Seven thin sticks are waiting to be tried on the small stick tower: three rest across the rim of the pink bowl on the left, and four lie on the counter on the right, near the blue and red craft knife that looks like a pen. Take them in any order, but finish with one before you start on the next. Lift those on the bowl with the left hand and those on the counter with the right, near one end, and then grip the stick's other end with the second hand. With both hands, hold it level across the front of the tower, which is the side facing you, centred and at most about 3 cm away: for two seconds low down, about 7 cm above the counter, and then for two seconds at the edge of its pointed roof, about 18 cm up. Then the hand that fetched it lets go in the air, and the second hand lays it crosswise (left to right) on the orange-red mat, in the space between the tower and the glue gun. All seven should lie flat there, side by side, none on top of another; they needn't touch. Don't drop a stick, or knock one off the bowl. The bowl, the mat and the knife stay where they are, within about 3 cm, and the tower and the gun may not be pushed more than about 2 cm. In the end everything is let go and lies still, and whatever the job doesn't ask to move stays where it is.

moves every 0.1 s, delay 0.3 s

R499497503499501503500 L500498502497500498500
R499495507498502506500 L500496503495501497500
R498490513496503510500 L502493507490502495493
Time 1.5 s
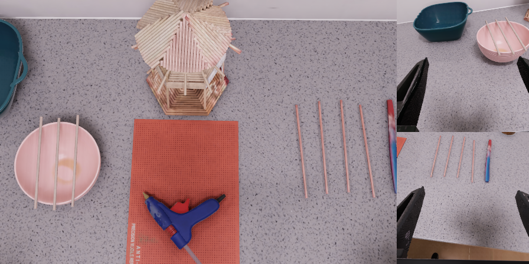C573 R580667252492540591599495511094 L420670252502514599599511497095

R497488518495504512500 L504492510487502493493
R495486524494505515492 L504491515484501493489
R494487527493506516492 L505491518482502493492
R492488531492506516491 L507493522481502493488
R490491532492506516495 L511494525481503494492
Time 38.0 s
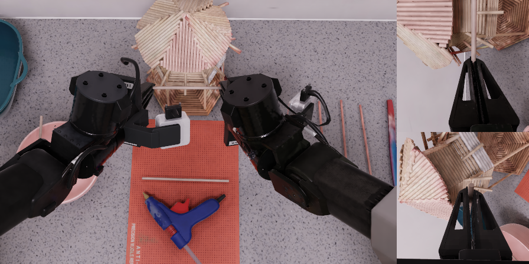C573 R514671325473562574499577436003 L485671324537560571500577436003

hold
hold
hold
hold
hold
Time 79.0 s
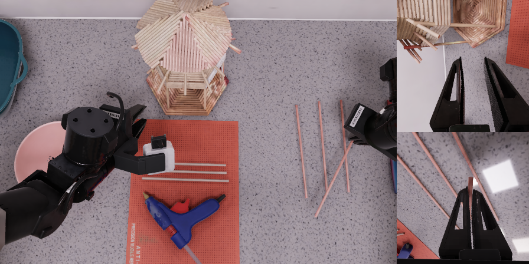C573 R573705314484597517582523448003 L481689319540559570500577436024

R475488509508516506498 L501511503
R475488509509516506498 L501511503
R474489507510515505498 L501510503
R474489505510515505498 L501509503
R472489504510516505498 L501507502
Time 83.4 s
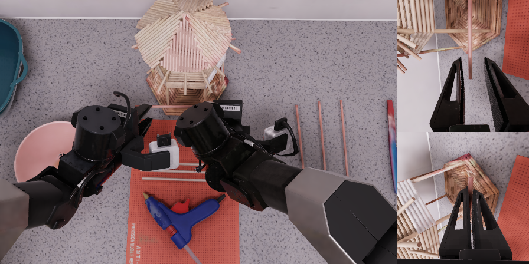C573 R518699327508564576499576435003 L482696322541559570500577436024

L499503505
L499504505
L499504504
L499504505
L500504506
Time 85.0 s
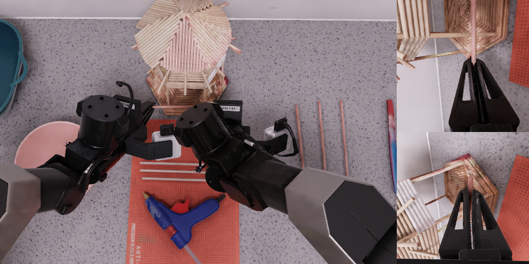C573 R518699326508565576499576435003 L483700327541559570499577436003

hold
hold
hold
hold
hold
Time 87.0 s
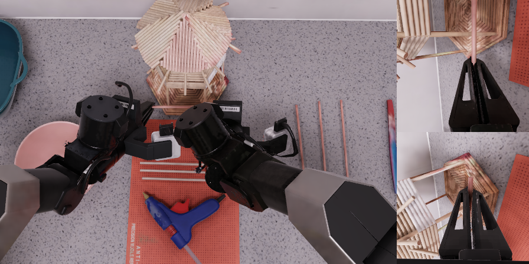C573 R517698325508565576499576435003 L483699326541559570500577436003

R501448493 L501450492
R500450504 L500451504
R500454511 L500456511
R500468514 L501469514
R500478514 L500479514
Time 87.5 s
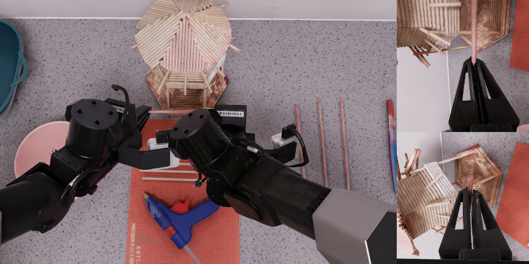C573 R517682319508565575499576435003 L483683320541559569500576435003

R499491508 L499492508
R499498504 L499499503
L500502501
L500503500
L501502500
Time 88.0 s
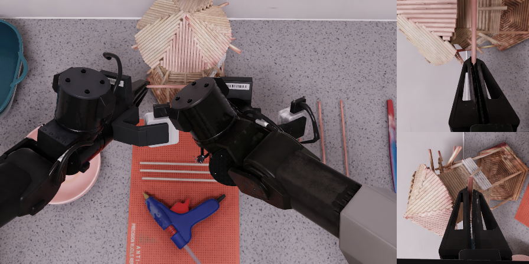C573 R518669323507564577499577436003 L483670324541558570500577437003

L500502500
L500502500
hold
hold
hold
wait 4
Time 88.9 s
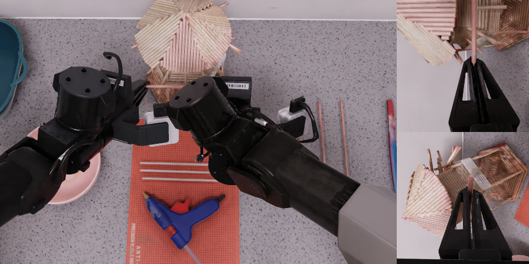C573 R517669324508564576499577436003 L483671325541558570500577436003

hold
hold
hold
hold
hold
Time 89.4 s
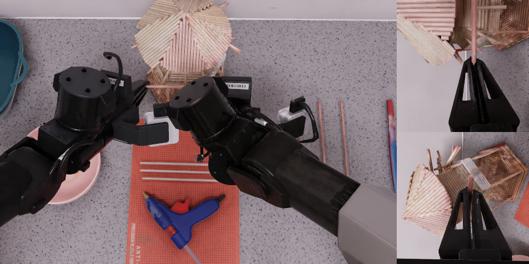C573 R517669324508564576499576436003 L483671325541558570500577436003

hold
hold
hold
hold
hold
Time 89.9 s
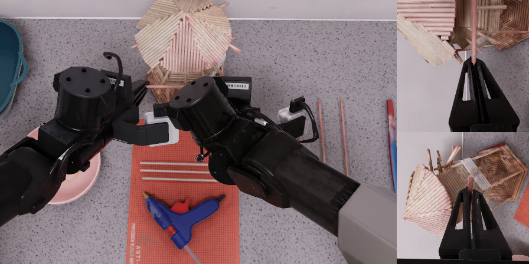C573 R517669324507564576499576436003 L483671325541558570500577436003

hold
hold
hold
hold
hold
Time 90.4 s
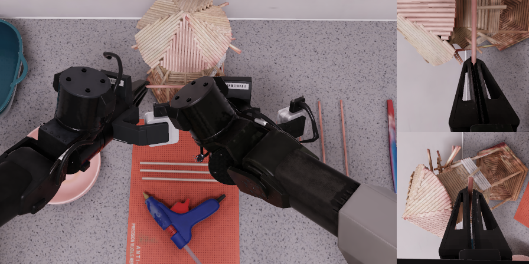C573 R517669324507564576499576436003 L483671325541558570500577436003

R500500497500500500518 L500500497
R500500495500500500518 L501500495
R500501490500500500513 L501500490
R501502486 L502498487
R503498482499498499500 L503497489500501498498
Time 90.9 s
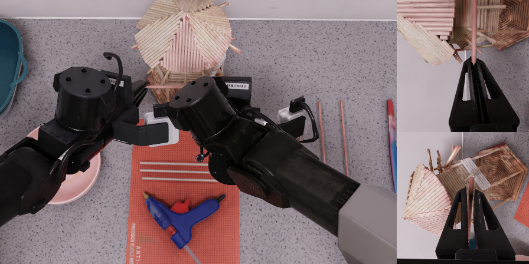C573 R518669324508564576499576436012 L483672324541559570500577436003

R506493480499497499500 L503496494
R514495482495491500500 L502504494496500499498
R521499485492486500500 L502511491492500499498
R526503493492485499500 L503518486488500500498
R524506498492485498500 L503524482485500500498
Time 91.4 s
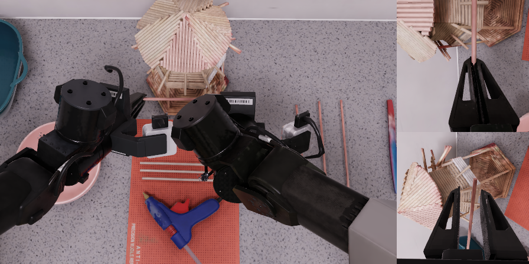C573 R519669318507565576501576435019 L482674321540561569499575434003

R521511500491485497500 L504528481482501500498
R519513502491485497500 L504528482482501500498
R518515504491486496500 L503528487482500501498
R517516504491486496500 L502528490482500501498
R516517505491485495500 L502529497482500501498
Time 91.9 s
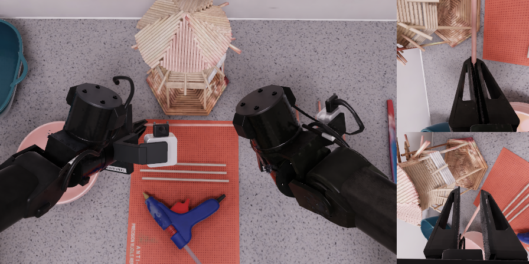C573 R527672314486577563525564427019 L481686312539577550499555416003

R515517506491485494500 L500531501482500501498
R515518507491485494500 L501531504484500501498
R514519507491485494500 L500531504486500501498
R515519508492485493500 L501527504490500500498
R514519508492484493500 L501525504494500500498
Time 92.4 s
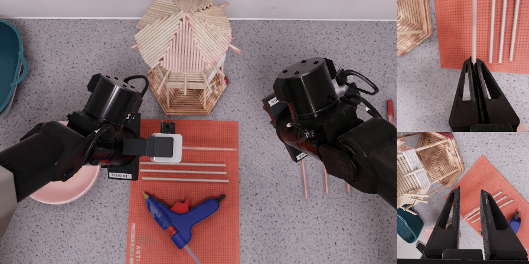C573 R533679316477586546551551430019 L482701307536591522497525403003

R514519509493484492500 L502517503
R514520509493485492500 L502511503
R513520508493485492500 L502505503
R513520509494485492500 L502503503
R512520509495484492500 L502501502500500499514
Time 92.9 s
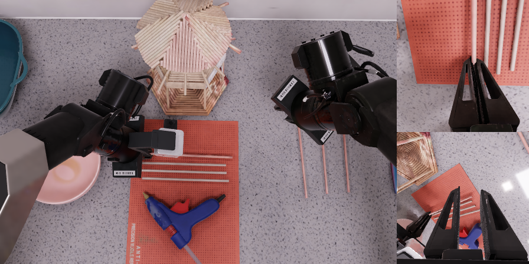C573 R539686320477593529575536444019 L482714307534594508497510401003

R512521508495484492500 L502500502500500499507
R512521508495485491500 L502496503
R513521509496485491500 L501495502
R511520508497486492500 L502491502
R510518507497488493500 L502487502
